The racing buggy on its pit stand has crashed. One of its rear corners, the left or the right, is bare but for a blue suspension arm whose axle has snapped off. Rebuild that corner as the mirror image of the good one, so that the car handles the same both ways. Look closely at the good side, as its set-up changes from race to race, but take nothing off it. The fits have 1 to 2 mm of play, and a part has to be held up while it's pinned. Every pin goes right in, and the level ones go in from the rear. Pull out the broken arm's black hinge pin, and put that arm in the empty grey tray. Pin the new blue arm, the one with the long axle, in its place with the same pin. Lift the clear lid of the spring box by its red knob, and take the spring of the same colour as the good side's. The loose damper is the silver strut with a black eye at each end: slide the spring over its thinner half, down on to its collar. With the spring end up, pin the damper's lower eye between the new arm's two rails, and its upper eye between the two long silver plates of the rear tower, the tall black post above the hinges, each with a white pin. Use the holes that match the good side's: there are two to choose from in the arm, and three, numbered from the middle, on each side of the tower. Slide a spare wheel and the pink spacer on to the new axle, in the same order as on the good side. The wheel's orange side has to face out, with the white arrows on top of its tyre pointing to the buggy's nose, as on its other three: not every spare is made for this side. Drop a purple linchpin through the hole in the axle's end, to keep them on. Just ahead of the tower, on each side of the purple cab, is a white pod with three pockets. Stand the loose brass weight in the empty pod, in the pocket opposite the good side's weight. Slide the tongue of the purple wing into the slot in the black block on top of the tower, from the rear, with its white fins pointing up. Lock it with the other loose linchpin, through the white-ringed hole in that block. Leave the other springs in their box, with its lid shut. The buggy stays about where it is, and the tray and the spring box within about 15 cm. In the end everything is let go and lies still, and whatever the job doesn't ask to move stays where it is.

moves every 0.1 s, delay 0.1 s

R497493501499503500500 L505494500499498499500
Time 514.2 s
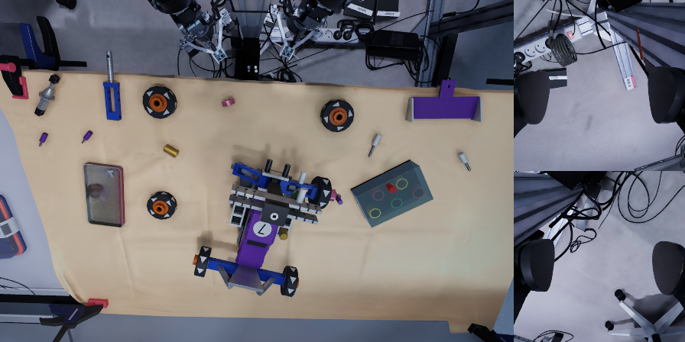C609 R465737276504599488415497447089e458632288 L521740279476597493408479534090e538634288

R495486502498507499500 L509487500499497499500
R488469508496514498500 L523472503497493497500
R481456514496520499500 L536461509497491494500
R476443517494524499500 L544451512496489493500
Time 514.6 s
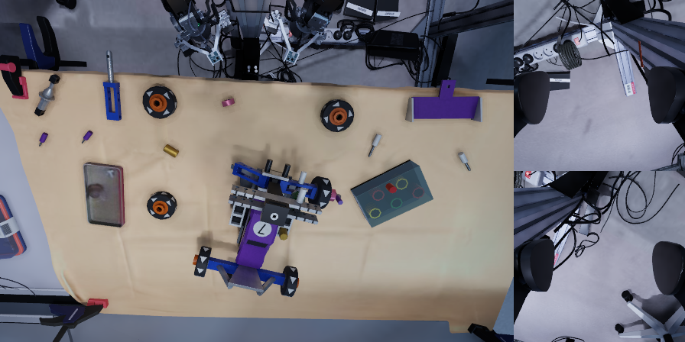C609 R464728274504598483409496458089e455628303 L524733275479597486405483528090e546631300

R475438518493525498500 L546446512495488493500
R475436515492522498500e485459556 L544443509494489493500
R476436511491518499500e484457547 L541443508494490494500
R478434505490512499500 L536440505493492495500
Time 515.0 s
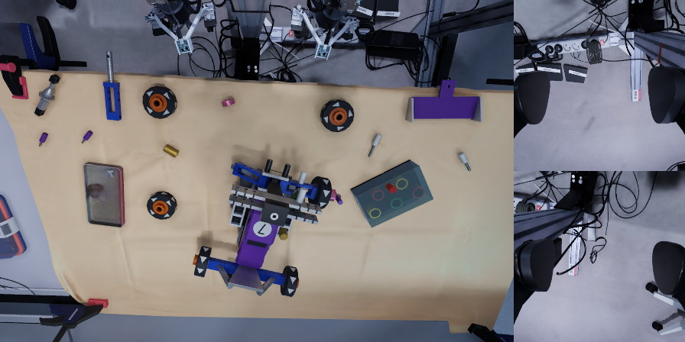C609 R456704277500596471401497490089e451615326 L541711274491596473401494512090e560619318

R479434500489509499500 L533439503492493496500
R480435496489505500500 L527437500491496498500
R481435494488503501500 L524436498490498498500
R483442493489501501500 L519437496489500499500
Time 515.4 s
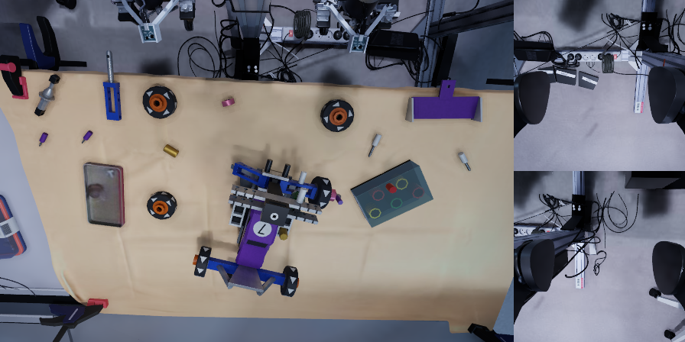C609 R450682275498591458400498501089e447601338 L551690271497592461400498503090e568605328

R485450494491500501500 L516439495489501499500
R489460494493500500500 L513450498492501499500
R491466494493500500500 L510460499494501500500
R494469493492499500500 L508467499495501500500e511468503
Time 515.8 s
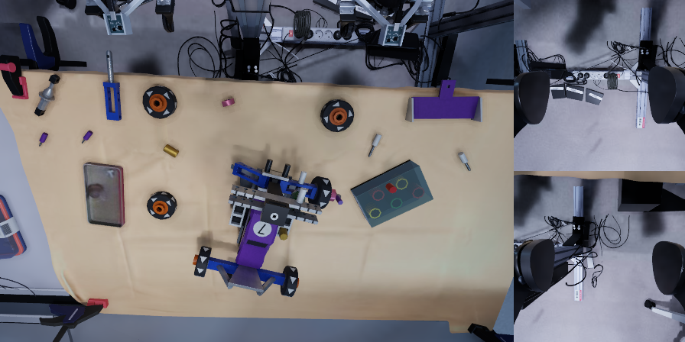C609 R445660271497584445400498502089e444588344 L558664266498584446400499502090e575587334

R496470492491498501500 L507469496494501500500
R509473484487495499500e512495505 L501475492491504501500
R522476477483492497500e517506503 L496479487488506503500
R531474465477490495500 L487482473479508506500
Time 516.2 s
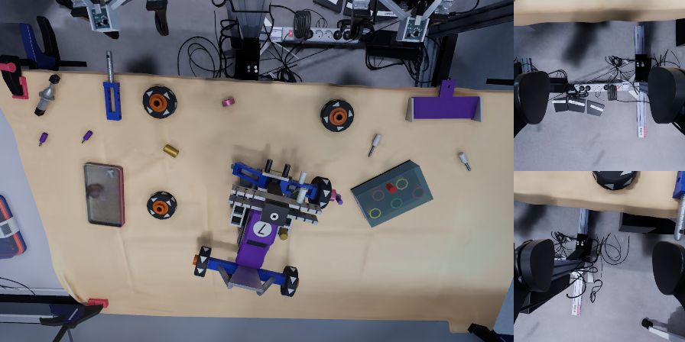C609 R447649266502574433400499495089e444583345 L559653262492577437400497508090e576580336

R538471455473488494500 L478484459472513509500e490526498
R541468452472486493500 L472486449470518510500e500542486
R541467453473485493500 L471483442468519510500
R534470461477486495500 L468481439469521508500
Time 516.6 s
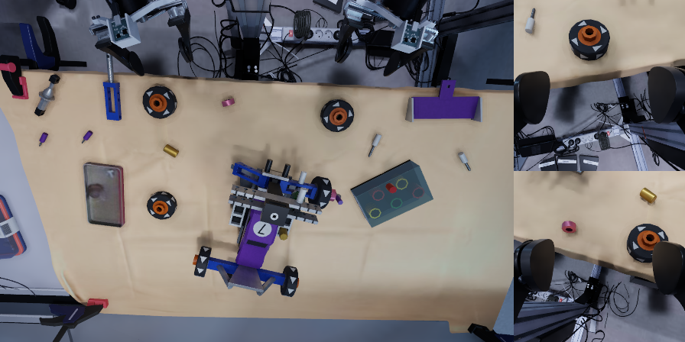C609 R461639250521547414403502477089e446592343 L548645246469547417405490530090e573589335

R528473467480488496500 L468481439471521506500
R519482478486491498500 L473482445476518505500
R512489486491494499500 L478484452481515503500
R505495493496498499500 L486488467487510501500
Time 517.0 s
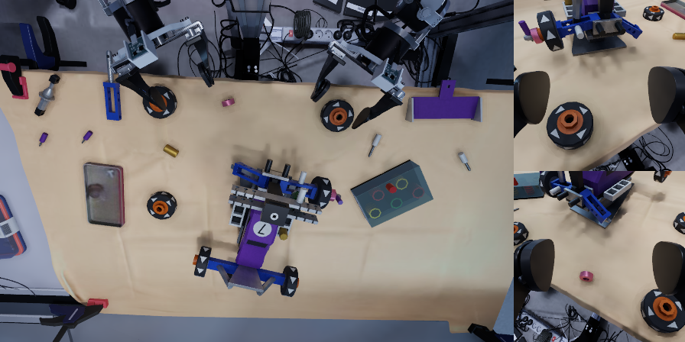C609 R471630240535526410407499463089e445602336 L536639228445517418416494554090e576606321

R501498496 L491492478491507500500
L495497490495504500500
L498500496
hold
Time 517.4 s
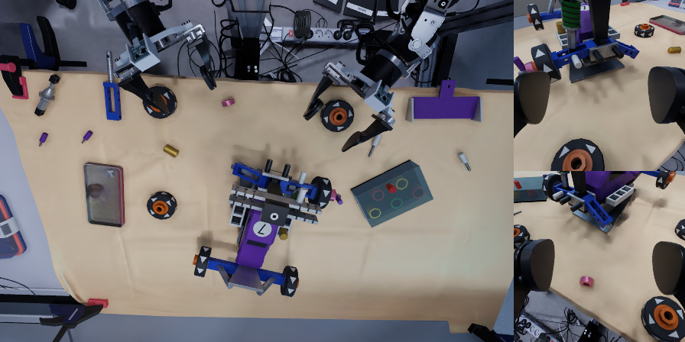C609 R472629238537524410408498462089e444603335 L531635219437505423422500563090e577613311

hold
L499501501
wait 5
R499503496501496496500
R497507492503493493500
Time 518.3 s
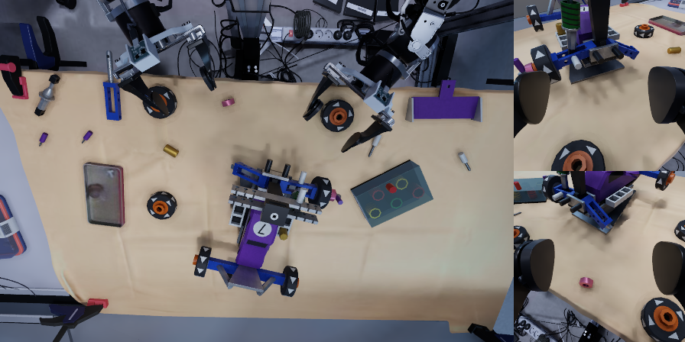C609 R472629238538523410408500461089e442604333 L531635218437505423423501564090e577614311

R490515481507482490481
R484521472510474489481
R477525464513468501474
R478527462515464510483e423486398
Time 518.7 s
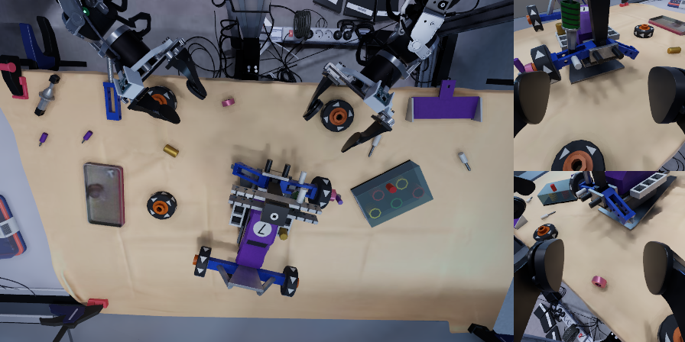C609 R470636233565525428424523439068e426608318 L531635218436505423423501564090e577614311

R480524463515465521477e437474396
R477523464514468531485
R478518465513474536492
R478519464513477541500
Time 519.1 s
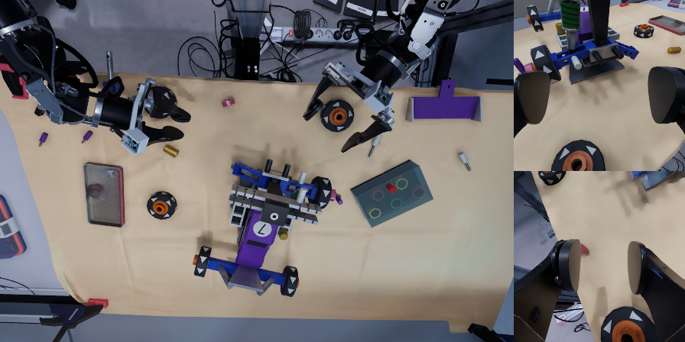C609 R463648224577556470449526418042e406603285 L531635218436505423423501564090e577614311

R479515461512484544500e507485421
R483513460510489545500e518489424
R486512463509496545500
R492508464507501541500
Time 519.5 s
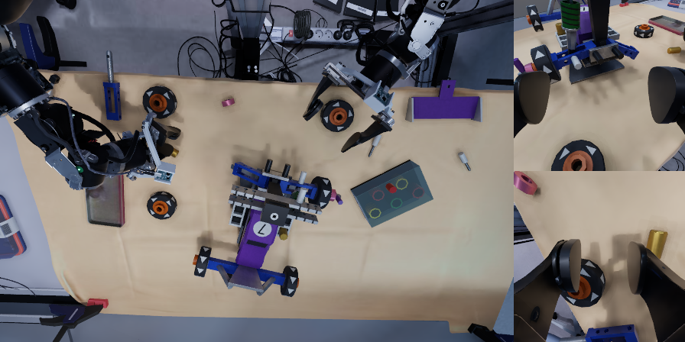C609 R451657215534594498451516414041e408599259 L531635218436505423423501564090e577614311

R498507473505504533500
R500508479505506527500e533496458
R501506486503505517500e522491469
R499502489501503512500
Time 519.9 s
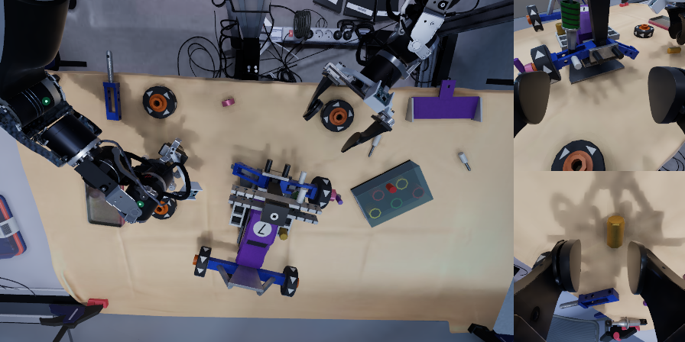C609 R448661206491599508441501419041e420600241 L531635218436505423423501564090e577614311

R500499494500502506500
R500500498
hold
hold
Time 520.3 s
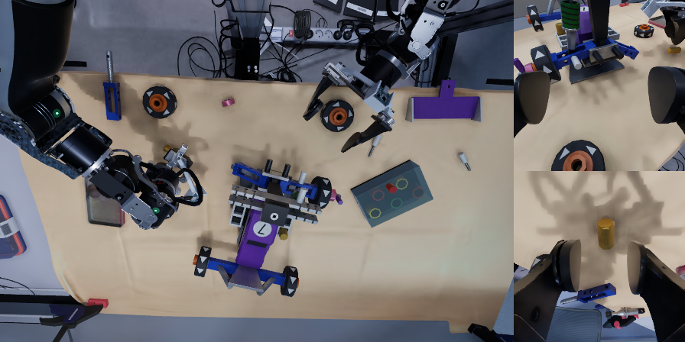C609 R448661204484598509439497421041e423599237 L531635218436505423423501564090e577614311

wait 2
R500508501500497500490
R500517502500495500490
R500521503501495499494
R499523506502495499500
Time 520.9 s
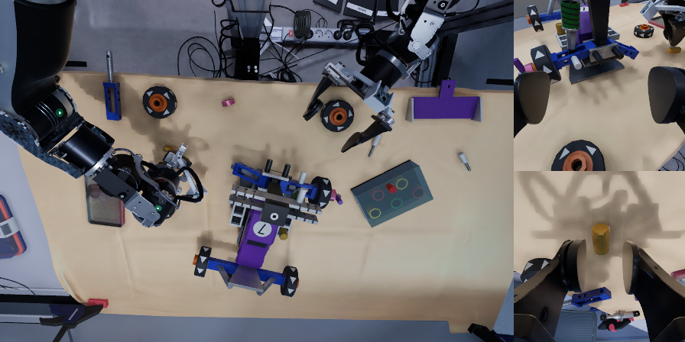C609 R447664203483598507442496418032e424599237 L531635218436505423423501564090e577614311

R499519505
R500517504
R501510503500500500468
R501505503500500500468
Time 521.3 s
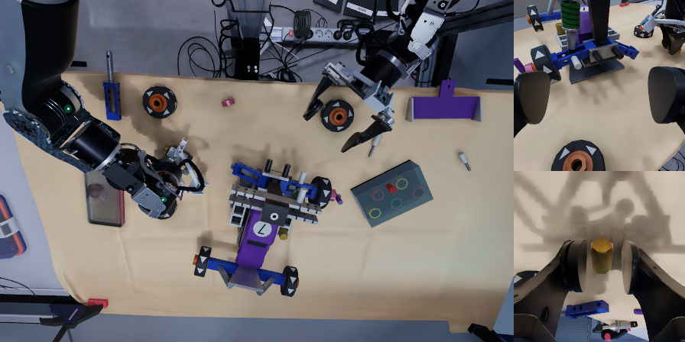C609 R447670204484598507445497417031e425602238 L531635218436505423423501564090e577614311

R501502502500500500482
R501502502501500500482
R501502502501500500482
R501502502
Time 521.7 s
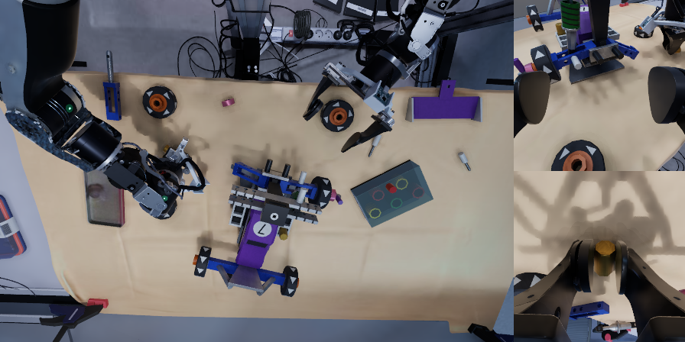C609 R447671204483598507445496417019e426602238 L531635218436505423423501564090e577614311

R501502502
R501502502
R501501502
R501501501
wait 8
R501493501
R501484500500500499490
R508477492493500493490
R511474482486500487490
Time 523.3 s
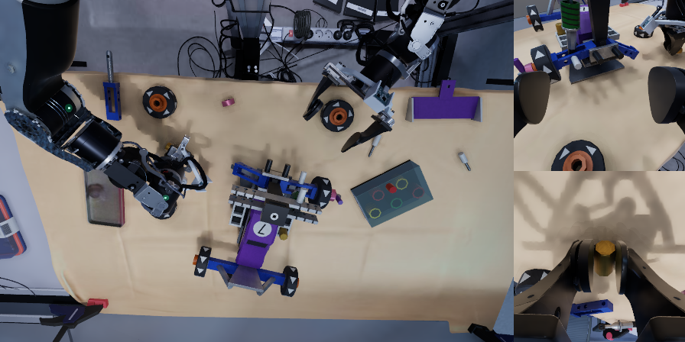C609 R448670206484598509446499416019e425602238 L531635218436505423423501564090e577614311

R520468472479501478490
R525463468476501473490
R525460468475501471490
R524459468474502470490
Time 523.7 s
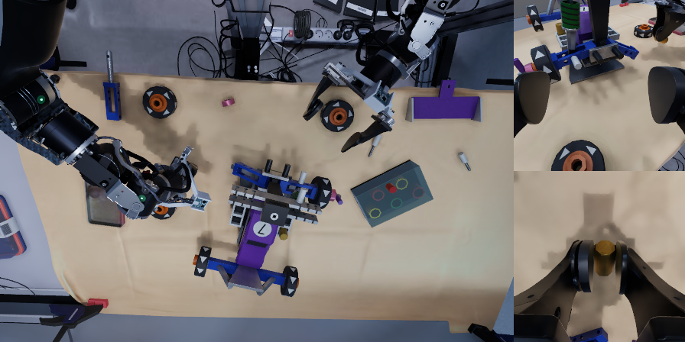C609 R459660197513598484445494417019e418599242 L531635218436505423423501564090e577614311

R525462469475502468490
R526465471476501467490
R526473472477502468490
R525480471478503469490
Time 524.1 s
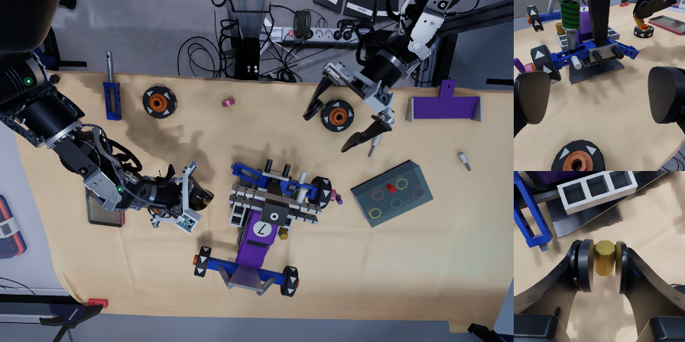C609 R473645182557565449439490421019e415602250 L531635218436505423423501564090e577614311

R524490476482502472490
R521497479486501476490
R519501480491501484490
R520501480493501490490
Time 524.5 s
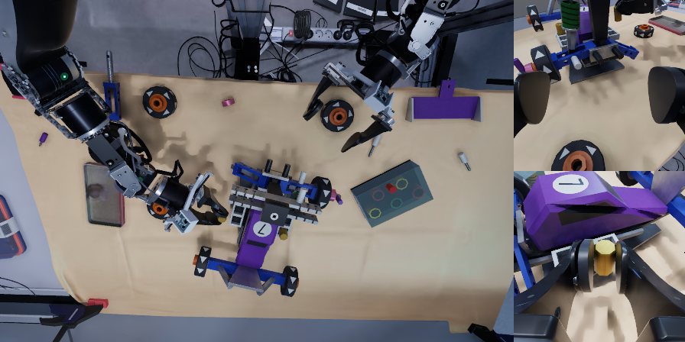C609 R483643173572528437435494424019e423611250 L531635218436505423423501564090e577614311

R518499483495500494490
R515496485497500498490
R508494489
R503494494
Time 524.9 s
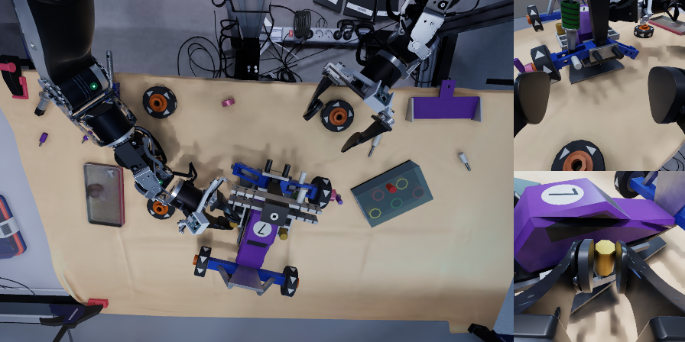C609 R489645168574520435435496425019e431614246 L531635218436505423423501564090e577614311

R499494495
R498494495
R498494495
R498494495
R499495497
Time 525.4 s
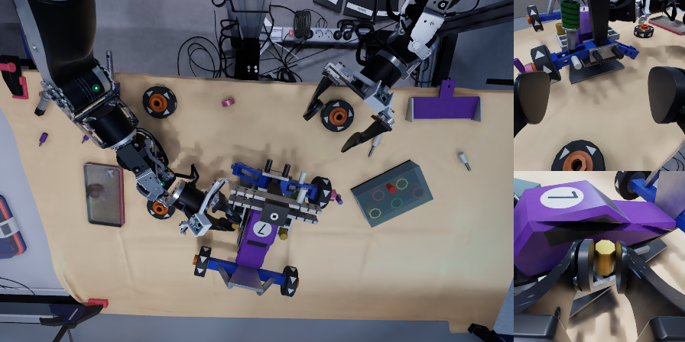C609 R489644168574520435435496424019e432614246 L531635218436505423423501564090e577614311

R499497498
R499498499
R499498499
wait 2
R499502498501501500490
R498504497501502500490
R498507498
R501508500
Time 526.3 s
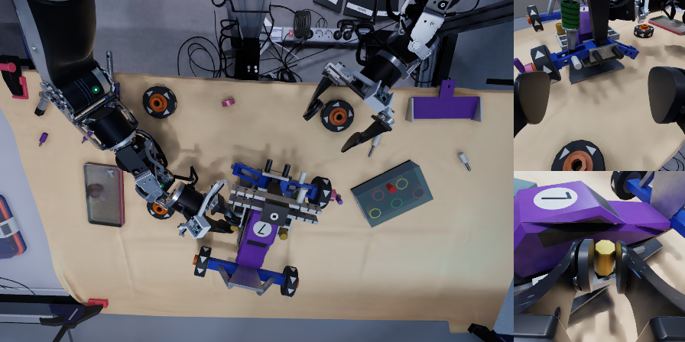C609 R488645166572520434434495425019e432613245 L531635218436505423423501564090e577614311

R502506501
R502505502
R501504502
R500504502
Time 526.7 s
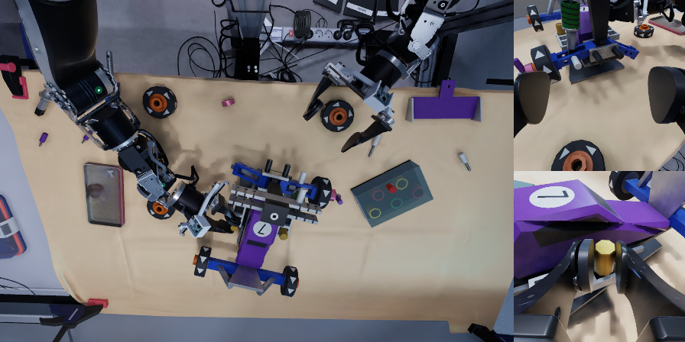C609 R489645166572519434433495426019e433614245 L531635218436505423423501564090e577614311

R500504502
R500504502
R500503501
R500502501
R500502501
hold
R499496499
R498491497
R498490497
R497489499498501499490
R497491499
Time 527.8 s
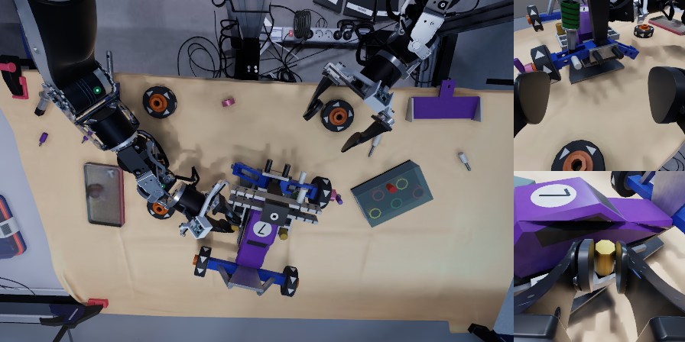C609 R489645166572522434434495425019e432613245 L531635218436505423423501564090e577614311

R498493498
R499496498
R499496498
R499496498
R499495498
R499496498
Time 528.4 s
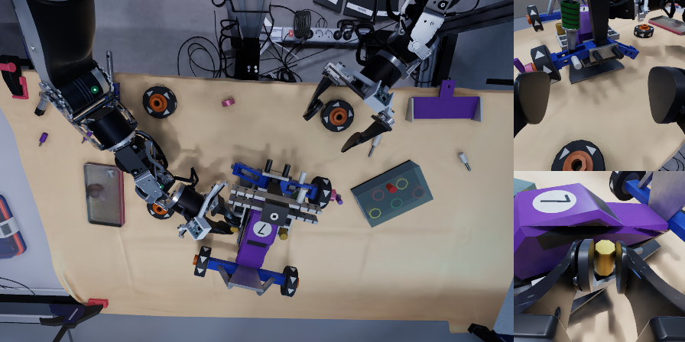C609 R489644166572521434433494426019e431613245 L531635218436505423423501564090e577614311

R500497499
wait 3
R502503503501499500490
R504507506501498501490
R504506505
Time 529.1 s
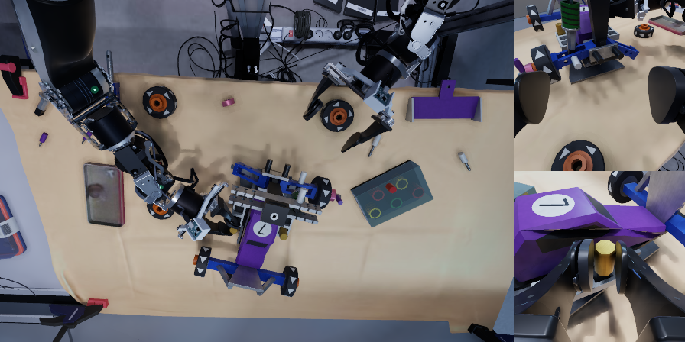C609 R488643166572520433433495426019e431613245 L531635218436505423423501564090e577614311

R503504503
R502504502
R502503502
R502503502
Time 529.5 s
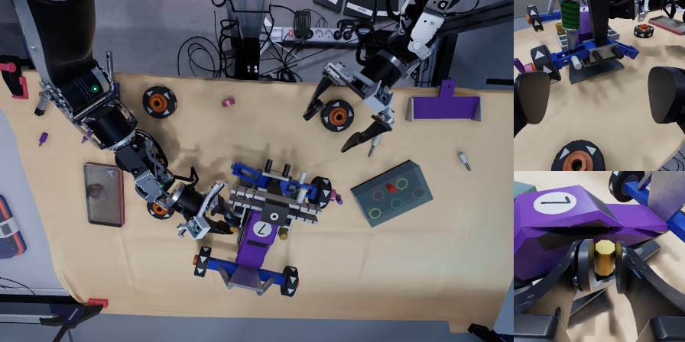C609 R488643166572520433433495426019e431613245 L531635218436505423423501564090e577614311

R502503502
R502503502
R501502501
hold
